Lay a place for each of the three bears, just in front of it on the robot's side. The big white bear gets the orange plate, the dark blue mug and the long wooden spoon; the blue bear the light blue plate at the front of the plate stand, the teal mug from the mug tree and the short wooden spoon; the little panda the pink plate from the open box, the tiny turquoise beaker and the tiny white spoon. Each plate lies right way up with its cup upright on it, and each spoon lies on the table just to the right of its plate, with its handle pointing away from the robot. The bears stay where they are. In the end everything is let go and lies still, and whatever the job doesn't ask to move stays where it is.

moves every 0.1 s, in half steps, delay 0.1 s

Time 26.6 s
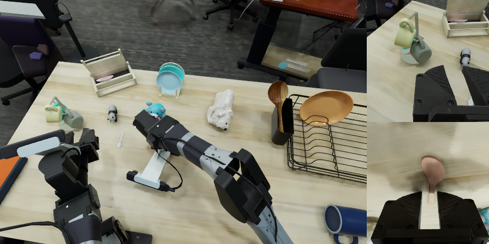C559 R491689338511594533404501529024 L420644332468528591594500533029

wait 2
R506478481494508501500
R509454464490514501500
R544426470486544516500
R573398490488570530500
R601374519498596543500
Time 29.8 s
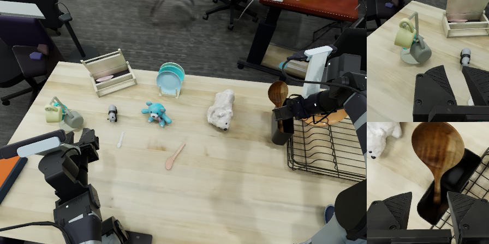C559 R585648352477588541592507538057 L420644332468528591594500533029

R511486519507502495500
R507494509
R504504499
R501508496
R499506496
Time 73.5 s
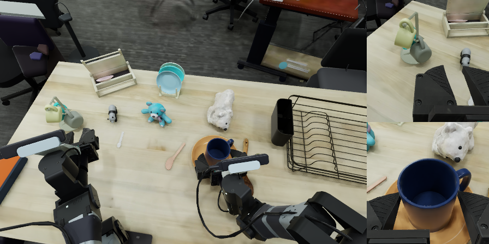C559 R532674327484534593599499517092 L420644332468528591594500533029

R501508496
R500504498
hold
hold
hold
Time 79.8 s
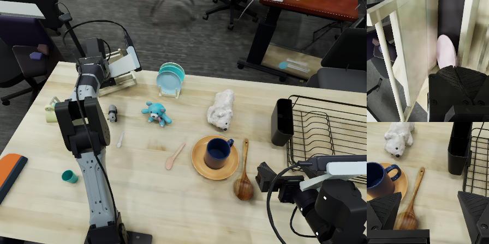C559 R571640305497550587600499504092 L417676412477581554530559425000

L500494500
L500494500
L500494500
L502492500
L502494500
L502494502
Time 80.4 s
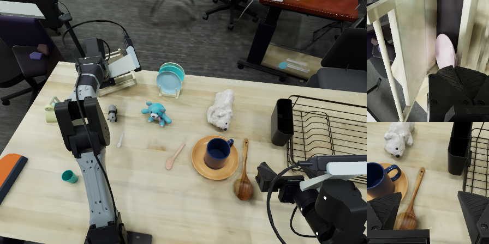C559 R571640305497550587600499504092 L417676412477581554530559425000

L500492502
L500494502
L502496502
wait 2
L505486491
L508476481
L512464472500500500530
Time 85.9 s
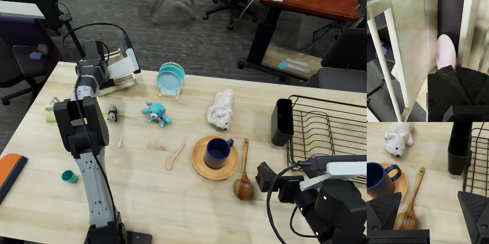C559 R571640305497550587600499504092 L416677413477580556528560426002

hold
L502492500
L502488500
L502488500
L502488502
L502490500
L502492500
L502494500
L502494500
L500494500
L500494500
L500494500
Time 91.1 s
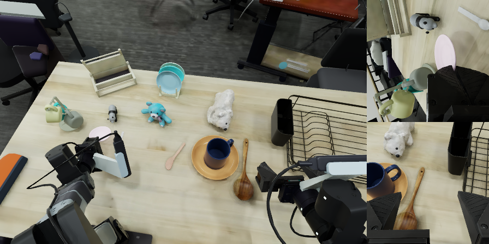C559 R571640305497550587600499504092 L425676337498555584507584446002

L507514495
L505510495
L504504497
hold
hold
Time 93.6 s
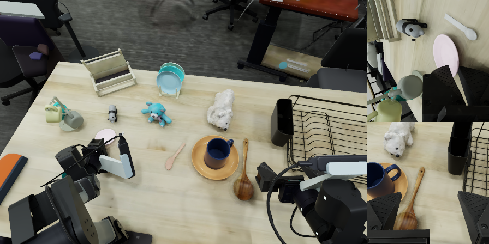C559 R571640305497550587600499504092 L427685338499557582509582444013

L522482426483496478500
L553482446471486451500
L586494464458476427500
L621506486441466409500
L634510492429458407500
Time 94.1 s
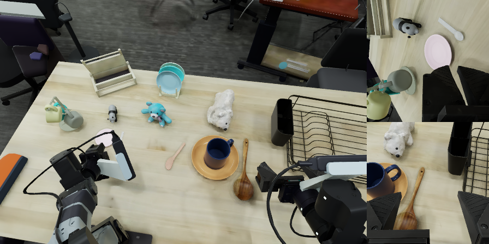C559 R571640305497550587600499504092 L434679330506564576528573437013

L638512490419448420513
L633514484412442433513
L631508485415436455508
L625504485419432470500
L624500490431430485500
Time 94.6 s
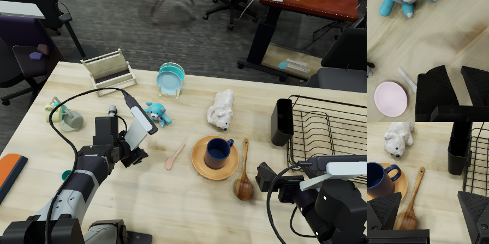C559 R571640305497550587600499504092 L467678333526585546562521425025

L620496494441430496500
L611494499458438504500
L602492507473448508500
L563508502483466508500
L532524496489482508500
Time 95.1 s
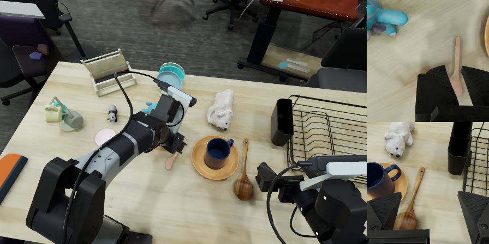C559 R571640305497550587600499504092 L496677335521594527581499441025

L501524494493490509500
L492514497495494509500
L492506499497498506500
L494504499
L494504499
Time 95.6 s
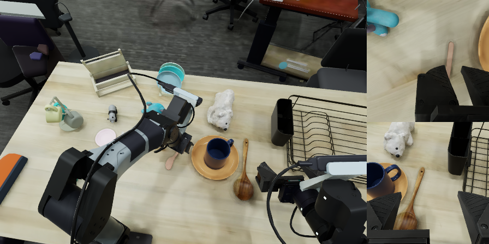C559 R571640305497550587600499504092 L499679335518595525585498447025

L494504499
L496502499
hold
L498496502
L500496502
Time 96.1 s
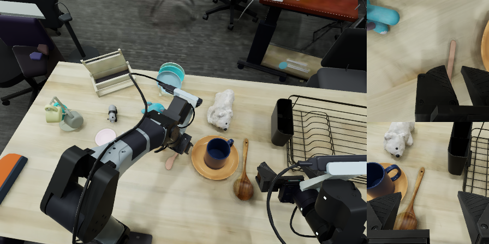C559 R571640305497550587600499504092 L498680334516596524585499447025

hold
hold
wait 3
L507512507504500497500
L512526513506500497500
L511540511506500497500
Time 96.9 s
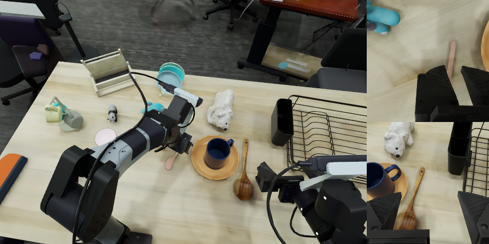C559 R571640305497550587600499504092 L498680335515596524585500447025

L506550503
L499552492500498500500
L494546489498498500500
L497530492
L497518496
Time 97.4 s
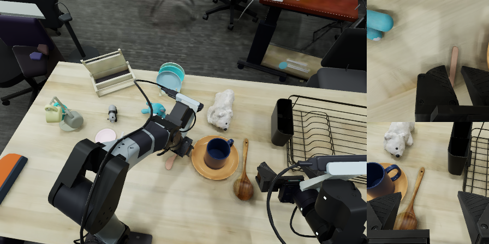C559 R571640305497550587600499504092 L499687335516596524584500446025

L484512502500484498500
L471510506500470500500
L459510510498460500500
L451510511498456500500
L447510511498458500500
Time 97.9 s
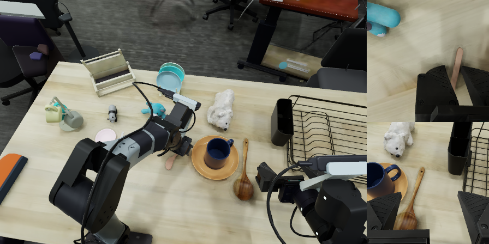C559 R571640305497550587600499504092 L498688336513596526589500454025

L449510509498462500500
L462510501498474500500
L473510495498482500500
L481510492498488500500
L483510492498490500500
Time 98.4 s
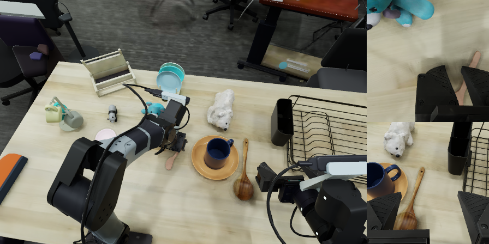C559 R571640305497550587600499504092 L493688339509596528595500467025

L485510492498492500500
L483510490498492500500
L487506494500494500500
L492500499
L494500499
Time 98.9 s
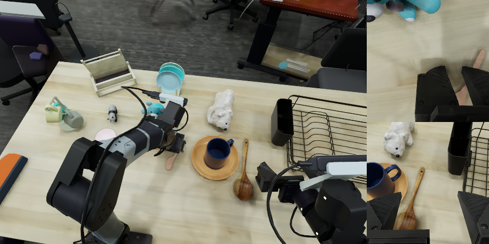C559 R571640305497550587600499504092 L491689338509596527595500470025

L494500499
L496500499
hold
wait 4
L494486469483510508500
L488472441468520514500
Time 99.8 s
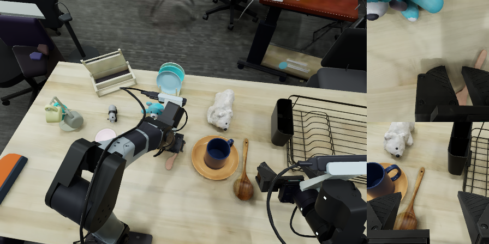C559 R571640305497550587600499504092 L491689338509596528596500471025

L505472429454538520500
L528474434446556521500
L545496460455552514500
L549520471465544509500
L531536472476526503500
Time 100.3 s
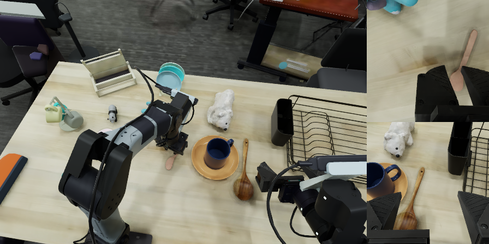C559 R571640305497550587600499504092 L492685332500600506588503453025

L522536483486514500500
L521524493494508497500
L522518495496508497500
L522518495496508497494
L522518495496508497494
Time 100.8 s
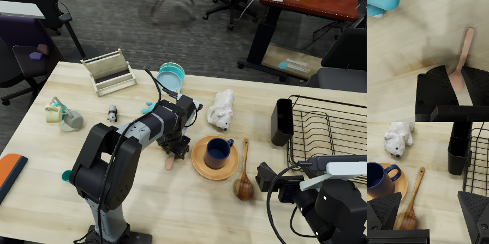C559 R571640305497550587600499504092 L492688330497600500586502449024

L522518495496508497488
L518518496496508497489
L516518498496506497491
L510516501496504499494
L506516501498502498495
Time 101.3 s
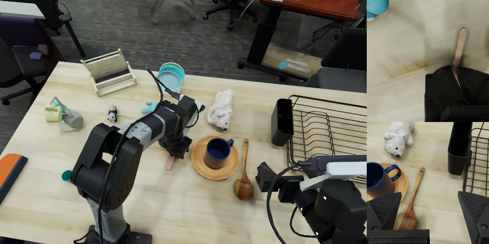C559 R571640305497550587600499504092 L494688329499600499584500447005

L504516503
L502516502
L504516501
L504516501
L502516502
L502516502
L504516501
L502516502
L504516501
L504516501
L504516501
L504516501
L502516502
L504516501
L504516501
L502516502
L504516503
L505504505
L507492507
L507492507498500500528
L507492507500500500528
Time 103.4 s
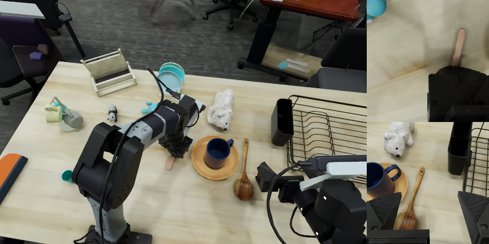C559 R571640305497550587600499504092 L495688329499600499584500446005

L507494505500500500518
L506494501
L506494499
L506494499
L506506499
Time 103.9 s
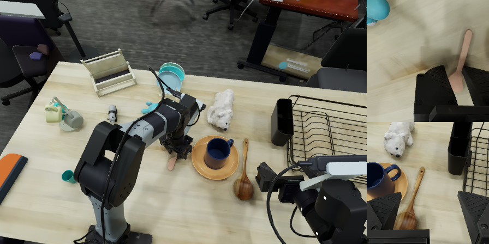C559 R571640305497550587600499504092 L495688330498600499584501446028

L506520501
L504520501
L504518499
L504518499
L504518499
L504518499
L504518501
L504518499
L504518499
L504518499
L504518499
L504518499
L504518499
L504518499
L504518499
L504518499
L504518499
L504518499
L501504496498500498500
L499488490496500501500
L501478496
L504468501500500498500
L504468501
L502472500
L507478491502502498500
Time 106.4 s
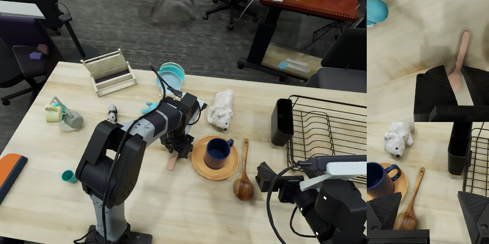C559 R571640305497550587600499504092 L495687330498600498584500446028

L514484486
L512484486
L505484491
L496484497
L494484497
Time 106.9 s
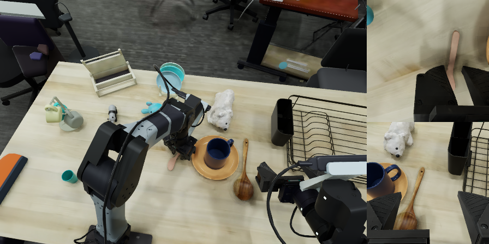C559 R571640305497550587600499504092 L498687329499600497582500443028

L494484497
L494484497
L494482497
L496482499
L498484498
L498490498
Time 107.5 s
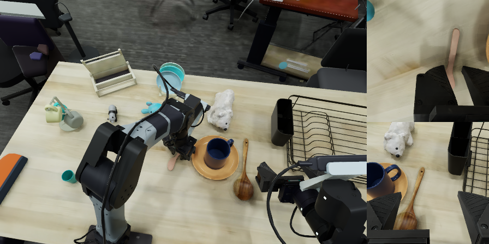C559 R571640305497550587600499504092 L498686328499600498583500444028

L498496498
hold
hold
hold
hold
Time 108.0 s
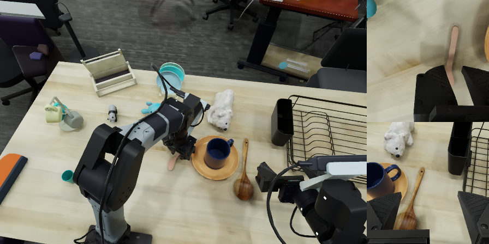C559 R571640305497550587600499504092 L498685328499600498583500444028

hold
L501514506
L502526512504500499500
L499534508502500500500
L496540503498500502500
L497532504
L499526506
L499524506
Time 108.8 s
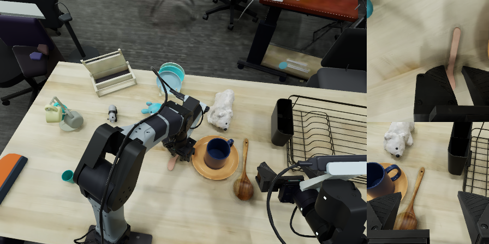C559 R571640305497550587600499504092 L497688328500600499583500444028

L497522504
L497522504
L496518503
L499510504
L499510504
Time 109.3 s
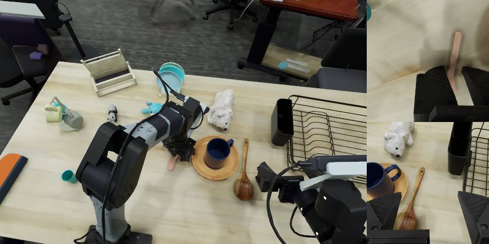C559 R571640305497550587600499504092 L498689328499600498583500444028

L499510504
L499510504
L499510504
L499510504
L497510504
L499510504
L499510504
L499510504
L499510504
L499510504500500500494
L499510504500500500494
L498510502500500500488
L500510500500500500488
L500510500498500500490
L497510496498500502492
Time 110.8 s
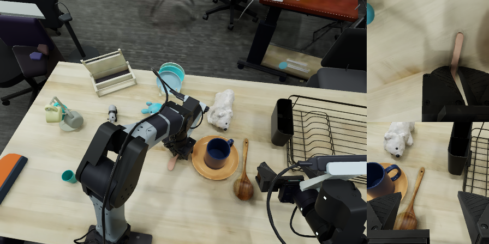C559 R571640305497550587600499504092 L498689329500600499583500445012

L497508496498500502494
L497510494498500502495
L497510494498502502495
L495510495498502502495
L495510495498500502504
L497510494
L497510494
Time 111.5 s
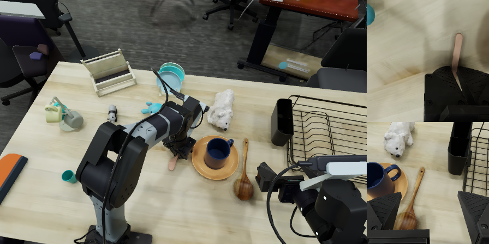C559 R571640305497550587600499504092 L498689329500600499583500445009

L495510495
L497510494
L497510494
L495510495
L497510494
L497510494
L497510494
L495510495
L497510494
L497510494
L491490493496490503500
L487472492494480503500
L476472513496452503500
L468474534498428500500
L472480546502430500500
L480484543506442497500
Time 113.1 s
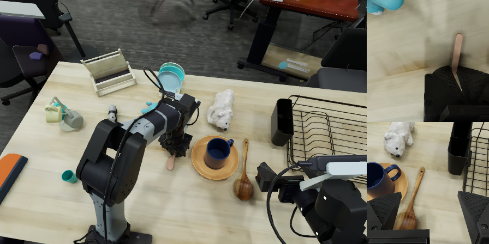C559 R571640305497550587600499504092 L494689332499600497593500464009

L491494523504466499500
L495504511502484500500
L499504508502492500500
L499504506
L499502506
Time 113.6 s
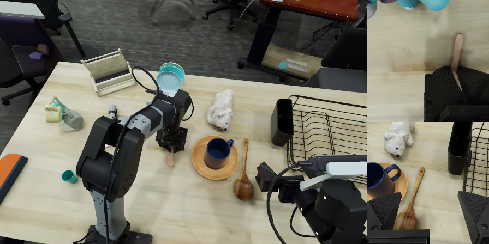C559 R571640305497550587600499504092 L492689335500600497598500480009

L499502506
L499504506502498502522
L499504506502498502522
L495504507502498502514
L500500500500500500500
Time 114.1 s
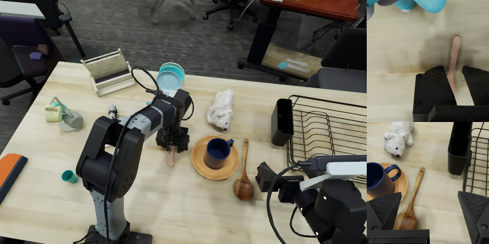C559 R571640305497550587600499504092 L493689335502600498598498481029

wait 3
L492470487494500503500
L486440474489502506500
L490402483493512505500
L498370498502524500500
L509348537522560495500
L517334564537590491500
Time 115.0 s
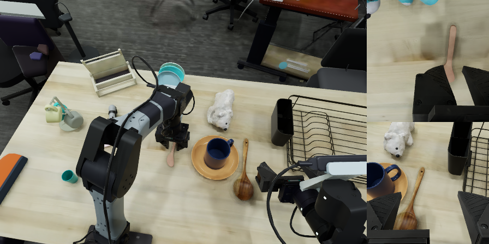C559 R571640305497550587600499504092 L493681335500600495597499475029

L515332595550614493500
L511338616558624498500
L500360633560628508500
L491384644561626518500
L480420656559622531500
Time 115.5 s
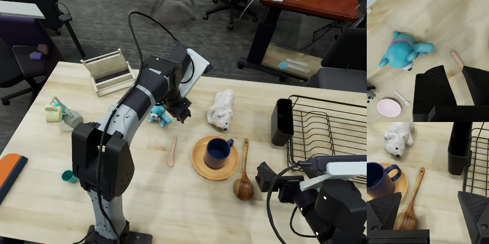C559 R571640305497550587600499504092 L496656357510597522563511423029

L473450661558616539500
L467466662556608541500
L465464662558602543500
L471464649553586535500
L481464634548572530500
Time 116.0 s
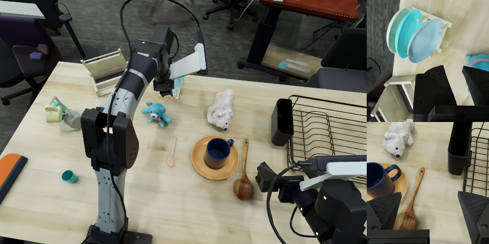C559 R571640305497550587600499504092 L486656388510590541502542409029

L500474595534548516500
L514486561521526505500
L520478532514514498500
L521464521514510496500
L520452515513508494500
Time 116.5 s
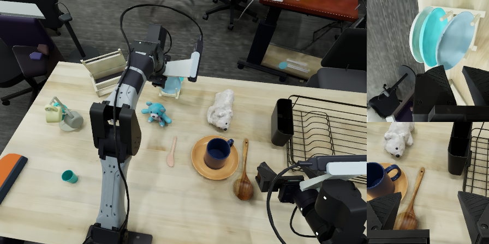C559 R571640305497550587600499504092 L483661401510587548478549416029

L520446513515506494500
L520448513513506494500
L519452510513506494500
L517454508511506494500
L513466504507504495500
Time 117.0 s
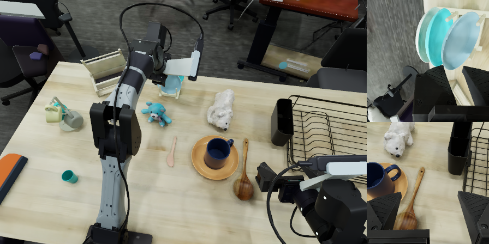C559 R571640305497550587600499504092 L483659403512586550477552418029

L508470501506502497500
L506474499
L501484496
L499486496
L499486496
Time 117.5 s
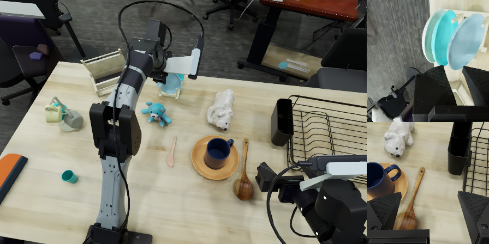C559 R571640305497550587600499504092 L484657404513584552477554419029

L499488496
L499488496
L499494496
hold
L500506498
L500508498
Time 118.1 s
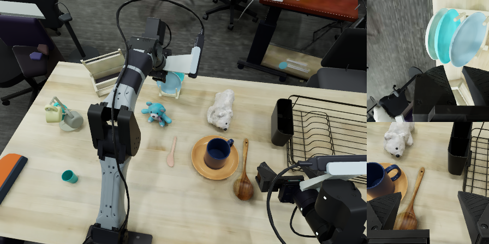C559 R571640305497550587600499504092 L484654404514583554477555420029

L500510498
L500508498
L500508500
L500508500
L500508500
L500508500
L503520506496494501500
L508532511494488501500
L511540521494488501500
L512554531496490501500
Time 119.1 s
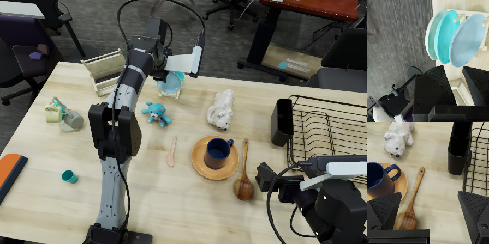C559 R571640305497550587600499504092 L486653404513583554478555420029

L506574529492494501500
L499580526490494503500
L497562523494496503500
L496542515496496501500
L495528509
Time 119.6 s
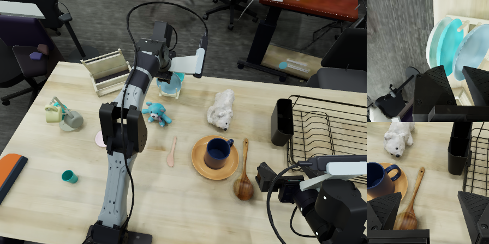C559 R571640305497550587600499504092 L488660408512584553479554418029

L495528509
L497528508
L497526506
L497526506
L497526506
L496524503
L498518500
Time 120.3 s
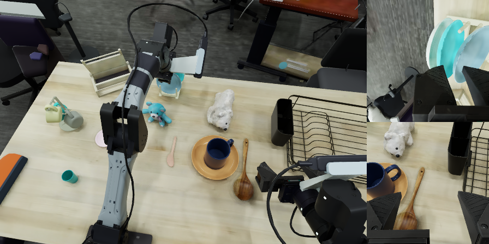C559 R571640305497550587600499504092 L488662409512584552480554418029

hold
L498494502
L498494500
L500496500
L500496500
L500494500
L500496500
L500496500
L500496500
L500496500
L498492500
L498488500
L498488500
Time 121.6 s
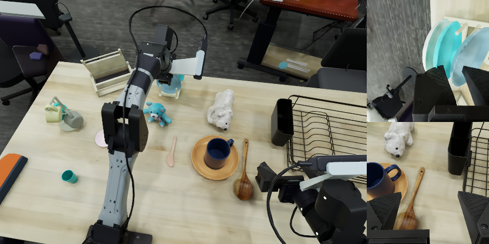C559 R571640305497550587600499504092 L488664409512585552480553417029

L498492500
L497504496
L497506496
L497506496
L497506496
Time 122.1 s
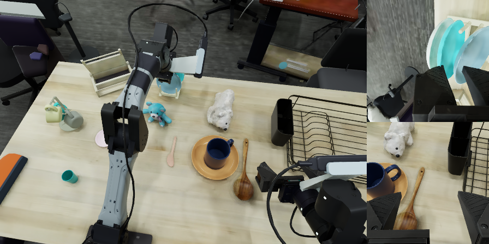C559 R571640305497550587600499504092 L488662409512584553481554418029

L498506498
L498504498
hold
hold
hold
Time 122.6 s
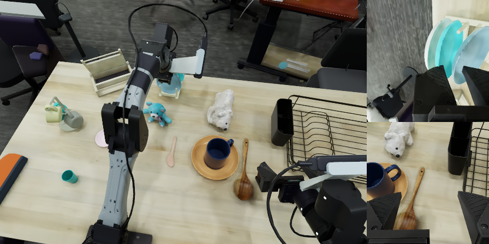C559 R571640305497550587600499504092 L488663409512585552480553418029

L498502500500500500492
L498502500500500502492
L498502500500500500484
L500502500500500500486
L500502500500500500489
L500502500500500500492
